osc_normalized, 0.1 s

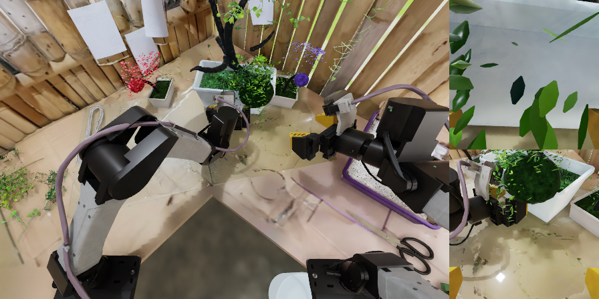R 324 -207 188, 69 55 -47, 59 -80 -6, 93. L 507 -18 50, 95 -17 -26, -13 -98 14, 94. Camera 54 -6 566, 48 1 -88, 1 -100 -1

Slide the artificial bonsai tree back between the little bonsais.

[-0.003, 0.000, 0.009, 0.001, -0.005, 0.004, -1.00, 0.003, 0.000, -0.001, 0.000, 0.000, 0.000, -1.00]
